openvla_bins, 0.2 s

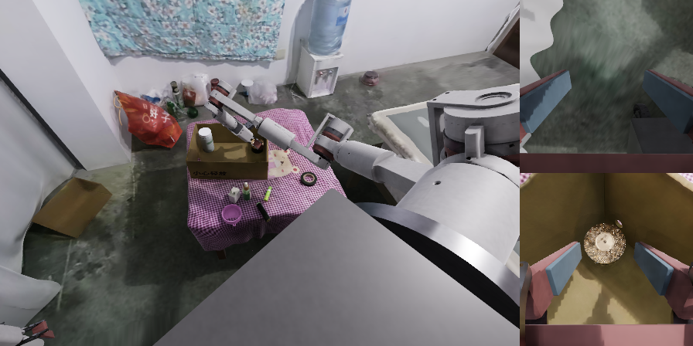R -19 -124 1019, 39 22 89, 69 57 -44, 62. L -610 475 672, 0 59 80, 75 -53 40, 78. Base. Head -42 51. Camera 781, 0 -62 -79

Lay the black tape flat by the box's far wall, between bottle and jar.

119 124 102 127 128 129 255 128 128 128 128 128 128 255 128 128 128 128 128
